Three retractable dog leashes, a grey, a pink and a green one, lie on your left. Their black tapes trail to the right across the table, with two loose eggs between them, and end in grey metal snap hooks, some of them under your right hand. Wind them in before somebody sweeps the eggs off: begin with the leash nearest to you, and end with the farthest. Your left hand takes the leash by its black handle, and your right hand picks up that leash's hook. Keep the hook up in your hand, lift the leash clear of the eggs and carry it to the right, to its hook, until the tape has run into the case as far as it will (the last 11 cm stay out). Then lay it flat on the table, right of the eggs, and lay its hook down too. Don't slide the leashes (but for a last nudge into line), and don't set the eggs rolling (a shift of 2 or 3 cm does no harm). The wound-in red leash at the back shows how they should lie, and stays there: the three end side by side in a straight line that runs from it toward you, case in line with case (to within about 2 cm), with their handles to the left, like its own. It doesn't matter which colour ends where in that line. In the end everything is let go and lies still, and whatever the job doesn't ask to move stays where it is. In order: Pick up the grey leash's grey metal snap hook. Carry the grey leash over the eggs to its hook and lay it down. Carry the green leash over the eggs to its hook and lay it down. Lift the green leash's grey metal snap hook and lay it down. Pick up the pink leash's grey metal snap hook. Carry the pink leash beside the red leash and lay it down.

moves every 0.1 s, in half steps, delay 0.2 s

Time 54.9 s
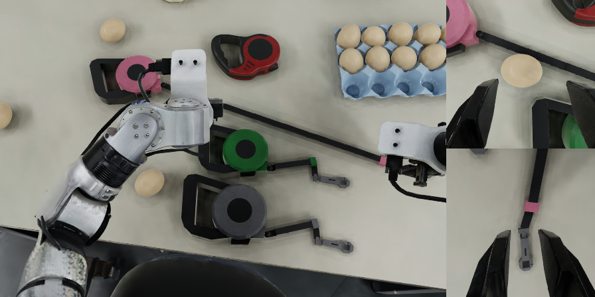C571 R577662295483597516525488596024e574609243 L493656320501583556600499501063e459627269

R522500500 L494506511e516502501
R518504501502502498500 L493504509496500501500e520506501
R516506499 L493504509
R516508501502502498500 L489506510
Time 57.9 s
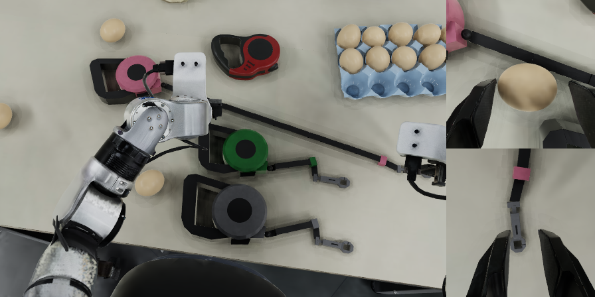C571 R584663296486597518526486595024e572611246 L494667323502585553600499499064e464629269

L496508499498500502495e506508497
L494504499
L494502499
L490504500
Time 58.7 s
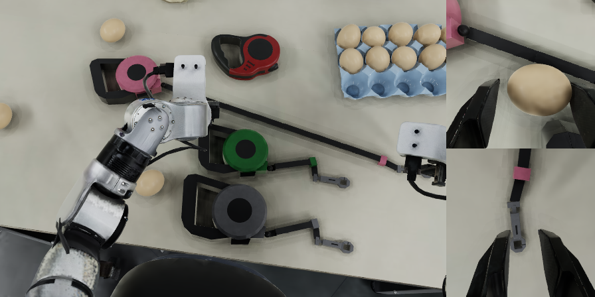C571 R584663296486597518526486595024e572611246 L493668323502586552600499498057e464629268

L500500500500500500494
L502500500500500500494
L502500500500500500494
L502500500500500500494
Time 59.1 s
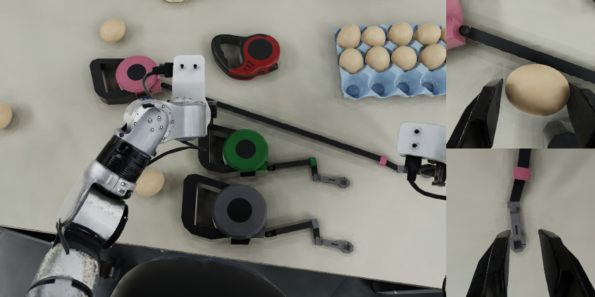C571 R584663296486597518526486595024e572611246 L493668323501585552600499498050e464630268

L500500500500500500495
L500500500500500500495
L500500500500500500507
hold
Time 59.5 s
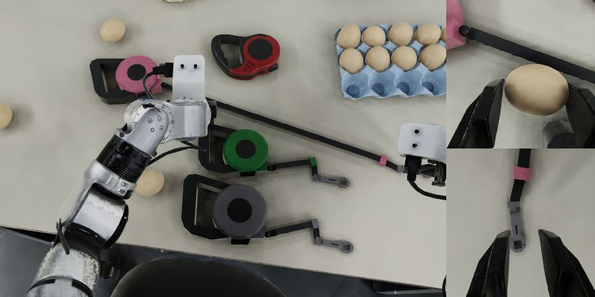C571 R584663296486597518526486595024e572611246 L493668323501585552600499498050e464630268

hold
hold
L500490498
L497480496
L484472488
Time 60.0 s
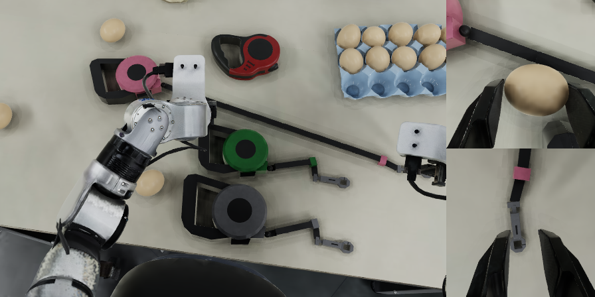C571 R584663296486597518526486595024e572611246 L493668323501585552600500499050e464630268

L469470483
L461480472
L466490467
L473494470
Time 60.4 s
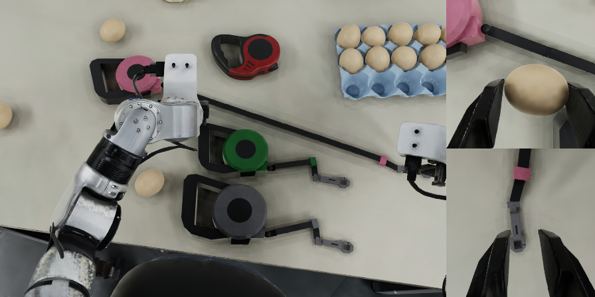C571 R584663296486597518526486595024e572611246 L488664320500585552600501499050e460631267

L481492481
L487500484e495520485
L488506486e499520484
L486508488
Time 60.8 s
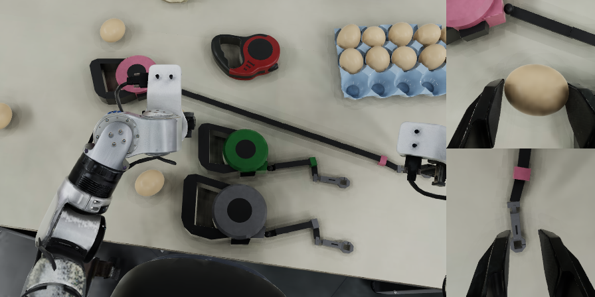C571 R584663296486597518526486595024e572611246 L484664316501585552600500498050e456635263

L483504495
L489508498
L492512499
L492512499
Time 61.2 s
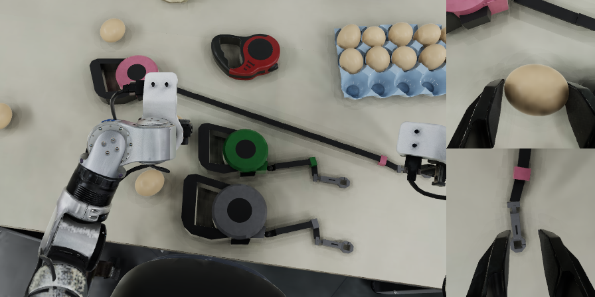C571 R584663296486597518526486595024e572611246 L483666314502585552600499498050e456637261

L494512499
L496510499
L496508499
L496504499
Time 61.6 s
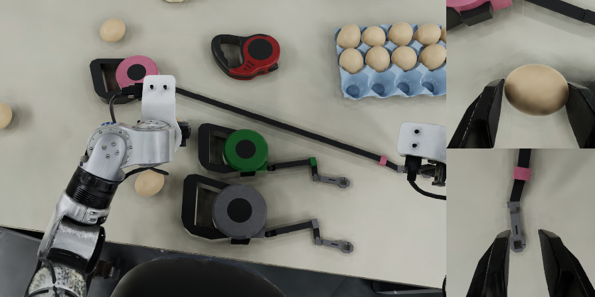C571 R584663296486597518526486595024e572611246 L482668314502585552600499498050e456638261

L496502499
L496502499
L496502499
hold
Le508504497
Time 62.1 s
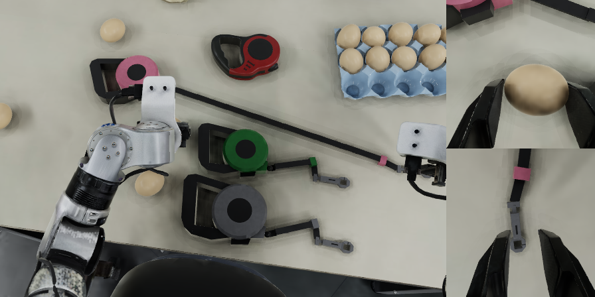C571 R584663296486597518526486595024e572611246 L482668314501585552600500498050e456638260

Le508504499
hold
hold
hold
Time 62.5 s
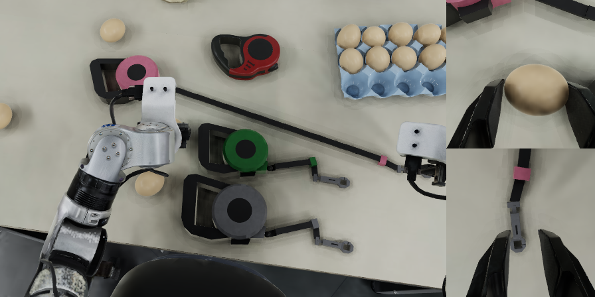C571 R584663296486597518526486595024e572611246 L482668314502585552600499498050e456638260

hold
L500500500500500500516
L500500500500500500516
L502502500500500498510
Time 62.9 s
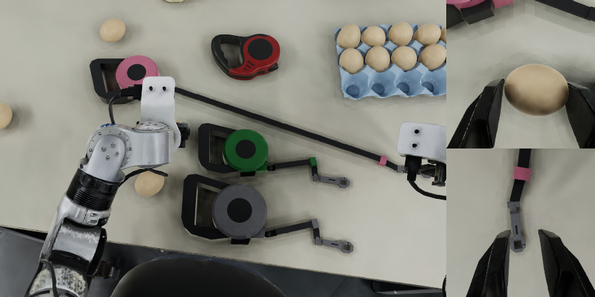C571 R584663296486597518526486595024e572611246 L482668314501585552600499498055e456638260

hold
hold
hold
hold
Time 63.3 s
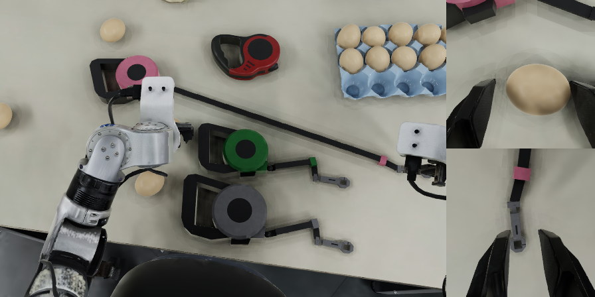C571 R584663296486597518526486595024e572611246 L482668314501585552600499498065e456638260

L500484500
L500468500502500500500
L502448502506502499500
L505434503512502498500
L495436509514500498500
L484442515514498498500
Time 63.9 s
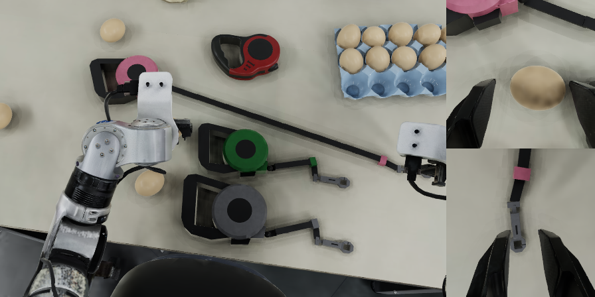C571 R584663296486597518526486595024e572611246 L481662314501584554600500499065e456637261

L464456530512492498495
L454466540510490498495
L457480535506490499494
L446490541508486501494
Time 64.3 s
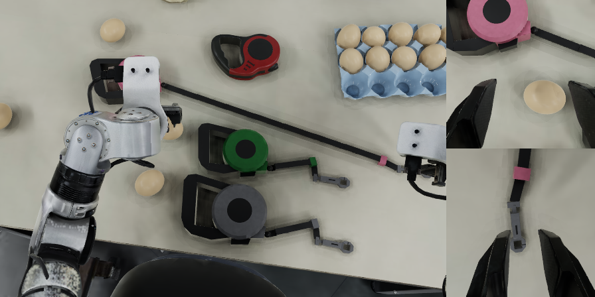C571 R584663296486597518526486595024e572611246 L477654318500580561600499502061e453634263

L443496546508484501494
L429496552511482502494
L428498554511482502494
L426502555512482502494
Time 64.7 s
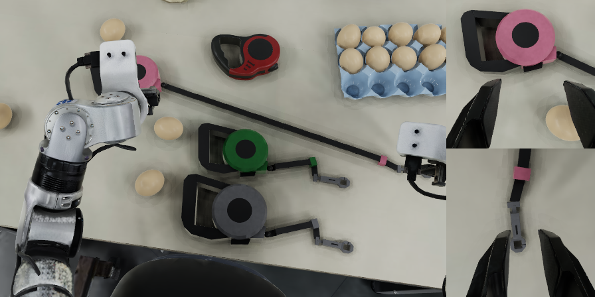C571 R584663296486597518526486595024e572611246 L467653325494577563599499511053e449630264

L431504552511482502494
L444502542509486503494
L453506534509488503494
L460510529509490503494
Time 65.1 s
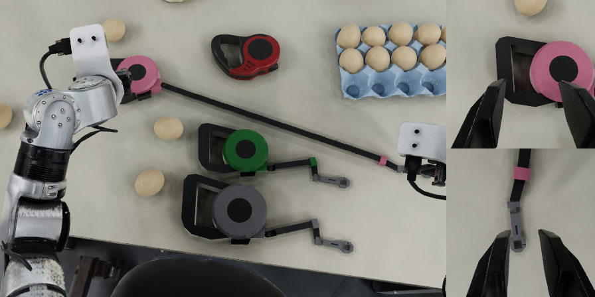C571 R584663296486597518526486595024e572611246 L457654333488574567598498520044e447627265

L466510526509490503494
L469506521507492503494
L476504516505494503494
L482504513505496503495
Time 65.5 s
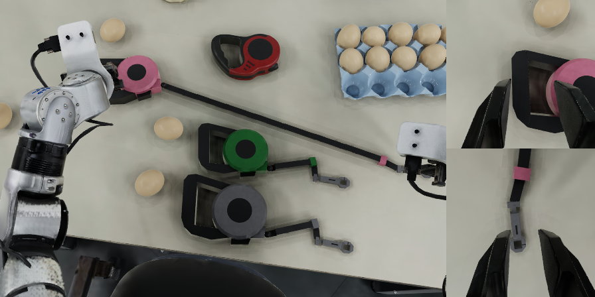C571 R584663296486597518526486595024e572611246 L452657337485572568597498524037e447626265

L484506511
L487506510
L487508510
L489508508502498502500
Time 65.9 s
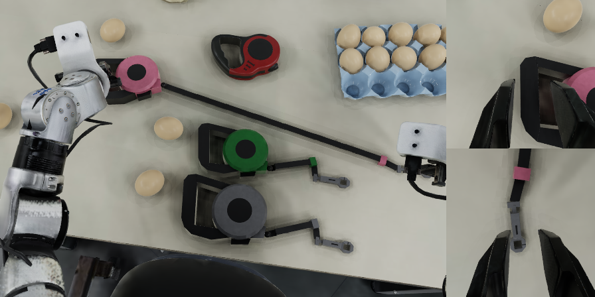C571 R584663296486597518526486595024e572611246 L449660338483571569597498526031e447626265

L493502507
L497494507
L496496503
L499492504
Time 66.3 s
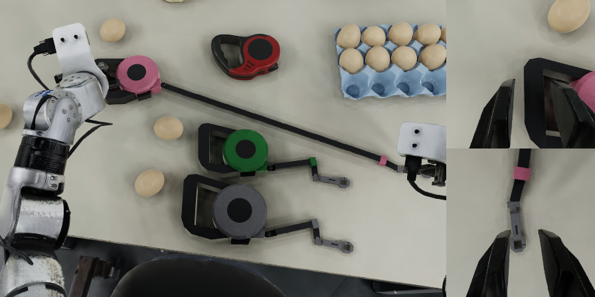C571 R584663296486597518526486595024e572611246 L448662339482571569596498526031e447626266

L499492504
L499492504
L496494503
L498496502
L498496500
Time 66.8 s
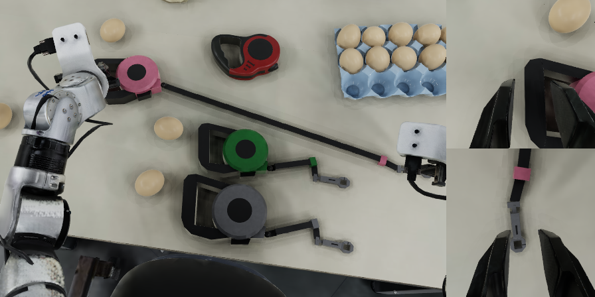C571 R584663296486597518526486595024e572611246 L448661339482570569596498526031e447626266

hold
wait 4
R501506496 L502504500491498497500
R505514493 L504510499481498495500
R505522493 L501524496481498497500
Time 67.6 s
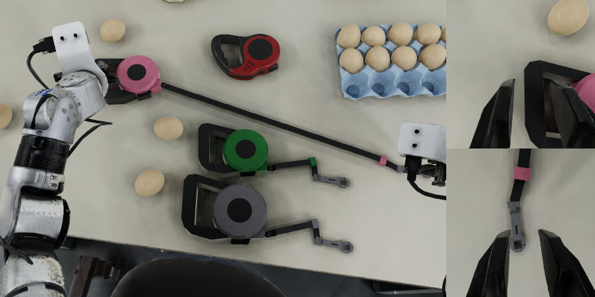C571 R584663296486597518526486595024e572611246 L448660340482570569596499526031e448625266

R502526498 L500540490486500498500
R498522498 L499532492492502501500
R500520498 L499526496
R501518496 L499524496
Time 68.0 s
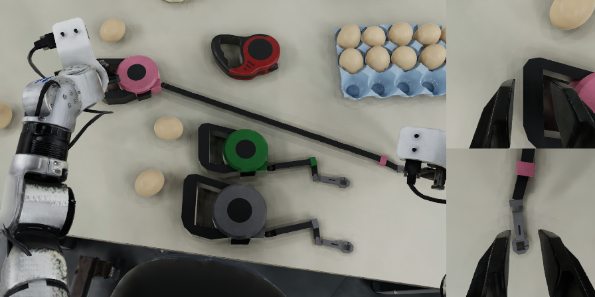C571 R585666296486597519526485595024e572612246 L449662340483575564596498527031e450622269

R502520498 L504522499
R499520496 L502524498
R499518496 L500524498
R501516496 L499522496
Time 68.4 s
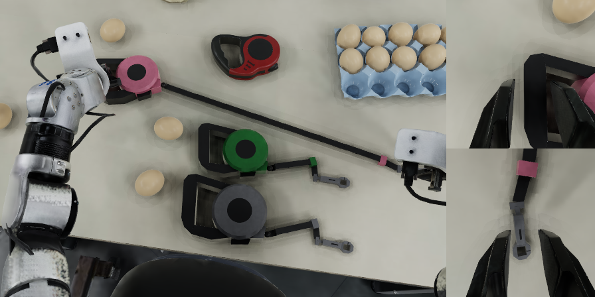C571 R585668296486597519526485595024e571613246 L449665340484576563596498527031e451623269

R502514498500500498489 L499518496498500502492
R499512496500500498489 L502510498500500502492
R501510496498500498480 L502510498498500502473
R501506496498500498486 L502508498498500502477
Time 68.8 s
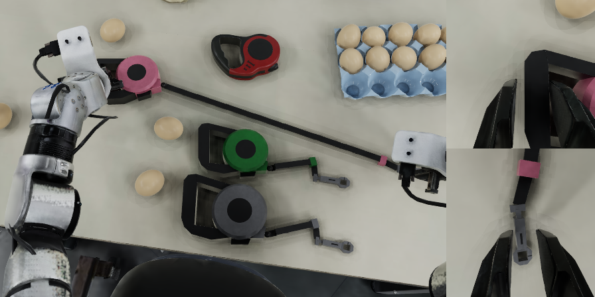C571 R585670296486597520527484595014e570614247 L448667340484576563596498527024e451623269

R500506498498500498491 L502508498498500502482
R499506496498498498491 L502508498498502502482
R501506496498500498491 L501508496498502500482
R501506496 L501508496
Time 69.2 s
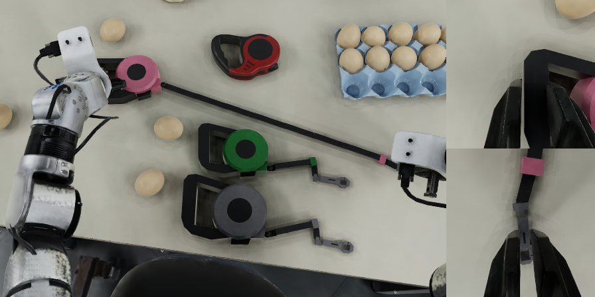C571 R585670296487597520527484595009e570614247 L449667340483575564596498527019e451623269

R499506496 L501506496
R501506496 L499506496
R501504496 L499506496
R501504496 L499506496
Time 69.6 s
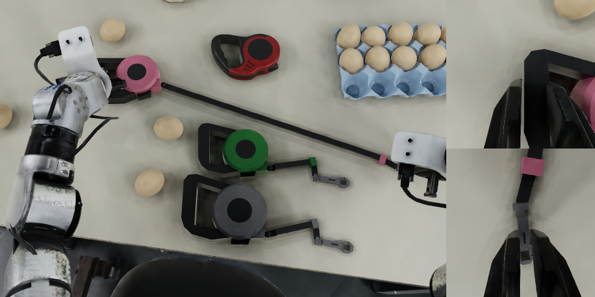C571 R585670296487597520526484595009e570614247 L449667340483575564596498527019e451623269

R499504496 L499506496
R499504496 L499506496
R501504496 L499506496
R501504496 L499506496
R499504496 L499506496
